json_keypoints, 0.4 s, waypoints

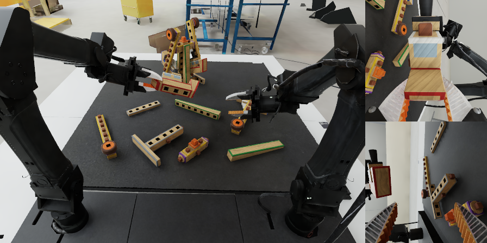R 342 -160 159, 26 93 -26, 5 -28 -96, 63. L 330 99 253, 11 -95 -30, -11 -31 94, 31. Camera -218 11 557, 77 0 -64, 1 -100 1
{"right": {"points": [310.5, -271.4, 190.8, 340.3, -148.3, 199.0, 344.2, -171.9, 119.4]}, "left": {"points": [316.4, 212.9, 288.5, 327.3, 91.3, 276.5, 332.6, 107.1, 228.6]}}

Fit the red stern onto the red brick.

{"right": {"points": [303.4, -281.8, 190.1, 326.2, -157.2, 199.0, 356.7, -185.4, 127.0]}, "left": {"points": [364.1, 191.6, 292.7, 370.4, 70.7, 280.5, 363.4, 80.7, 242.8]}}
